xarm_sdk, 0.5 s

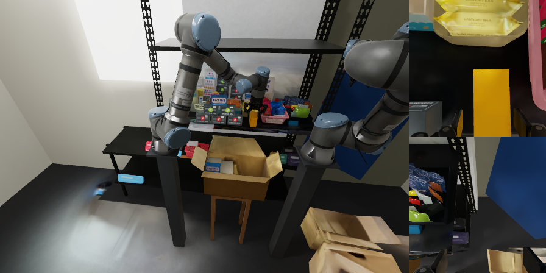R 258 -622 295, 46 2 -89, 0 -100 -2, 88. L 307 -107 63, 22 0 -98, -3 -100 0, 62. Camera -798 95 629, 83 9 -56, 10 -99 0
right.set_servo_cartesian([257.8, -622.1, 295.0, -178.6, -27.2, -0.9])
right.set_gripper_position(850)
left.set_servo_cartesian([307.3, -107.1, 62.6, -179.7, -12.8, -1.8])
left.set_gripper_position(600)

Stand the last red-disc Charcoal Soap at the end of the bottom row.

right.set_servo_cartesian([257.9, -622.2, 295.2, -178.6, -27.2, -0.9])
left.set_servo_cartesian([235.0, -5.8, 122.0, -172.5, -12.7, -1.0])
left.set_gripper_position(605)
